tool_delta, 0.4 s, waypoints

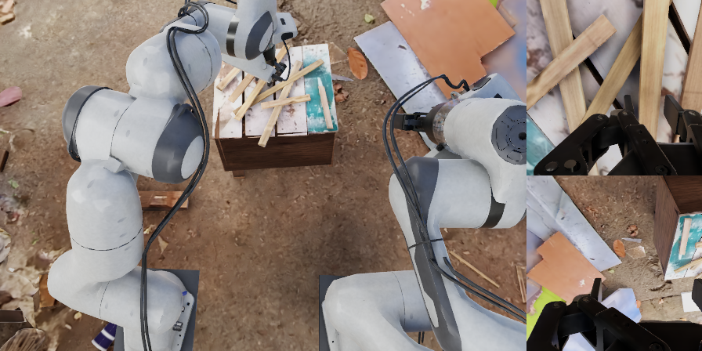R 313 763 369, 3 88 48, -100 0 5, 88. L -3 1045 636, 5 99 -9, -86 9 51, 36. Camera 1402, 0 95 32, 100 1 0

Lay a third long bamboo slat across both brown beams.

R500500500500500500499 L499500504500498500499
